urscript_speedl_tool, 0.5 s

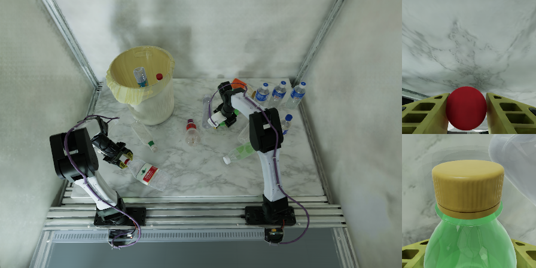R 123 933 635, -10 98 16, -65 -19 73, 56. L -320 912 390, 46 87 -20, 46 -4 88, 29. Camera 963, 1 86 51, 100 -1 0

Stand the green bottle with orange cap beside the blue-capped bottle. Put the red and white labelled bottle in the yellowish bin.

speedl(in_tool([-0.005, 0.041, -0.137, -0.47, 0.26, 0.13]), a=5) # right
rq_move(214) # right
speedl(in_tool([-0.065, 0.013, -0.129, -0.34, 0.50, 0.32]), a=5) # left
rq_move(255) # left
